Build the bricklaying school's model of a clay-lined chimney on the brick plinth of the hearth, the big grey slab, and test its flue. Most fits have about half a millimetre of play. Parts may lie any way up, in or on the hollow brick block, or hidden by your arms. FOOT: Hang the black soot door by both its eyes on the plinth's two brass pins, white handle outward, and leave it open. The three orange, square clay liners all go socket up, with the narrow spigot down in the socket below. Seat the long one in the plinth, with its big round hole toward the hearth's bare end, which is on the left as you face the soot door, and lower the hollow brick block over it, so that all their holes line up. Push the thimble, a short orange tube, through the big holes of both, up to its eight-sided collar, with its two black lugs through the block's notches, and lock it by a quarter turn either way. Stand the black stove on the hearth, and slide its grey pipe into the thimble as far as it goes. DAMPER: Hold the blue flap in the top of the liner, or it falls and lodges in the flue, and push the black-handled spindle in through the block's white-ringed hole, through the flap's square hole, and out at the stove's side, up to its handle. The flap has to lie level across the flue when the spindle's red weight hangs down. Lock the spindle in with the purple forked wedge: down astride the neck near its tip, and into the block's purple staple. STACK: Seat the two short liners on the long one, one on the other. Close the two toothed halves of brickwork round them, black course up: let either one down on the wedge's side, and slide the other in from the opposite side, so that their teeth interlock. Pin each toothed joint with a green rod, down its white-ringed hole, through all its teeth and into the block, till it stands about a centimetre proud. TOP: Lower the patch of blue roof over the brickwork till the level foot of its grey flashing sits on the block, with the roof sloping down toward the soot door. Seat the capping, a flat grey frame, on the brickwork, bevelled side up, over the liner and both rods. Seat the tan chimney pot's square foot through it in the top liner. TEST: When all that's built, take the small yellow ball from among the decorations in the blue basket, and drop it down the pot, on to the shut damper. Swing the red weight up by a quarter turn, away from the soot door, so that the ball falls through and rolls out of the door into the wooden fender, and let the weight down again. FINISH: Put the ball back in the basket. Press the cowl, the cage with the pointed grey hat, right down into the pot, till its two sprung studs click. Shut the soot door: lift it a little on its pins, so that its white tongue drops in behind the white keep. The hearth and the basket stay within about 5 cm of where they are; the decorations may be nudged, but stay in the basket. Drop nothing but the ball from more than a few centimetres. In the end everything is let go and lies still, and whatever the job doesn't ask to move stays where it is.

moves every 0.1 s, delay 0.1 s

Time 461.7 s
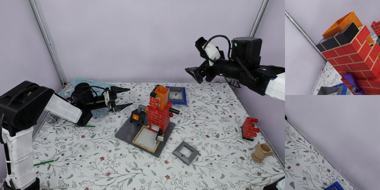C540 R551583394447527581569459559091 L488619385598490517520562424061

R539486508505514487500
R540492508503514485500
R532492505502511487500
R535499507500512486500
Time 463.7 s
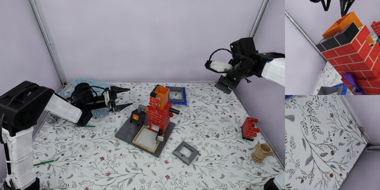C540 R591610401508573568553439559091 L488619385598490517520562424061

R527528487481503486500
R530533483478503485500
R530534478476502485500
R529532477475501485500
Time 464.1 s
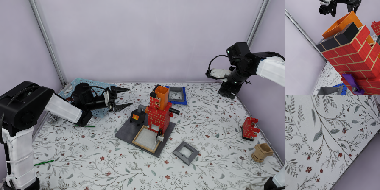C540 R598620398518583553548445569091 L488619385598490517520562424061

R527529474474501485500
R526527473474500486500
R526524470473499486500
R526522468472499487500
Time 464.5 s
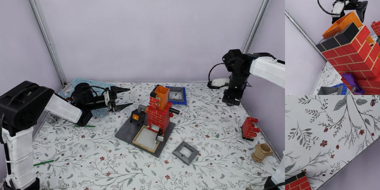C540 R604629392529590532543458580091 L488619385598490517520562424061

R526519466472499488500
R524518465471498488500
R523515464471498489500
R522512466471497489500
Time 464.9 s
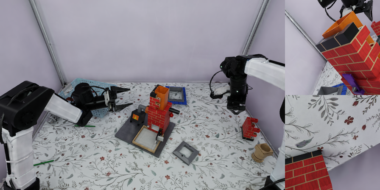C540 R610636386537592509539475589091 L488619385598490517520562424061

R517506473478497492500
R517506478482497493500
R515506482485497494500
R514505486487498495500
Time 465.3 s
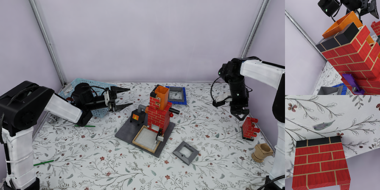C540 R614640380542590493537490593091 L488619385598490517520562424061

R513507488489498495500
R511506489491499496500
R510505490493499496500
R510506489493499497500
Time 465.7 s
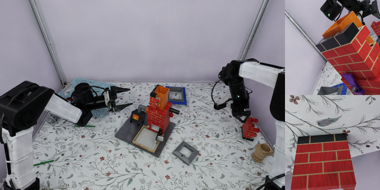C540 R616643379544589488536495593091 L488619385598490517520562424061

R510508487492499497500
R510509485492499497500
R509509485492499497500
R508507487493499497500
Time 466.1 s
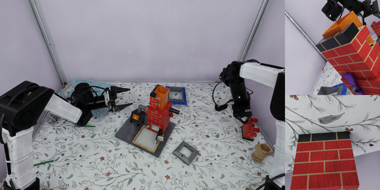C540 R617644378544589486536497593091 L488619385598490517520562424061

R506504490494499497500
R506503490495499497500
R506503490495499498500
R506503490495499498500
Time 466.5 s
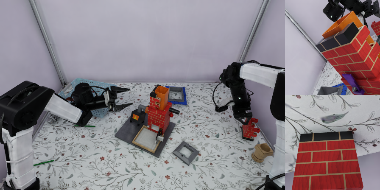C540 R618645377545588485536498593091 L488619385598490517520562424061

R505502492496499498500
R503500495497499498500
R501499496
R500499497
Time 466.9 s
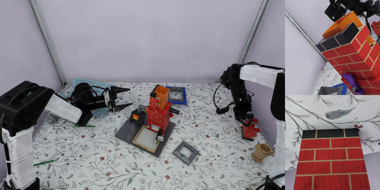C540 R619646376546587483535499594091 L488619385598490517520562424061

R500499497
R499500497
R499500497
R499500498
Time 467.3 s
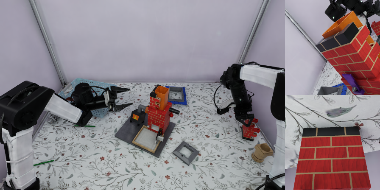C540 R619645376547587482535500594091 L488619385598490517520562424061

hold
hold
hold
hold
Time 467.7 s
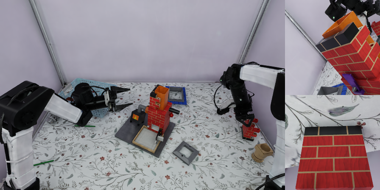C540 R619645375547586482535501594091 L488619385598490517520562424061

R501503503501500501500
R502506506503500501500
R504510506503499501500
R506515506504499501500
R509517506504500501500
R510517507505500500500
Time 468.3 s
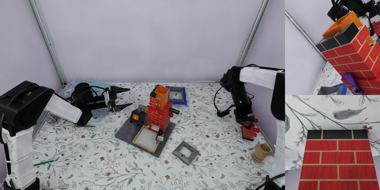C540 R620648374547586480534503594091 L488619385598490517520562424061

R510515509506500500500
R510516509506499500500
R511516509506499500500
R511514509506499500500
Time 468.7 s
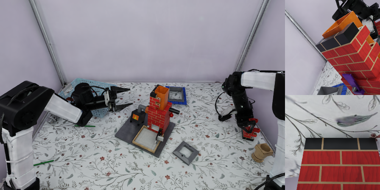C540 R623654372546586480534504594091 L488619385598490517520562424061

R509510510507500500500
R507507510506500500500
R506506509506500500500
R506506507505500500500
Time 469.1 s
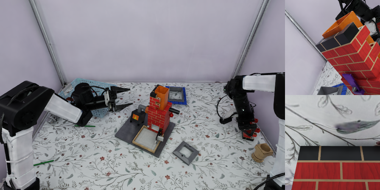C540 R625658372546586480534503594091 L488619385598490517520562424061

R506506506504500500500
R506505505504500500500
R506504504503500499500
R504503504503500499500
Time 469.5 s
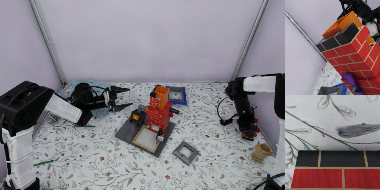C540 R626660371546586480534504594091 L488619385598490517520562424061

R503500506504500499500
R503500507504501500500
R502499507504501500500
R502499507504500500500
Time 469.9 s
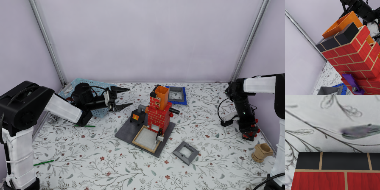C540 R627661370546586479534504594091 L488619385598490517520562424061

R502499507504500500500
R502499507504500500500
R501499505
R501498504
R500498502
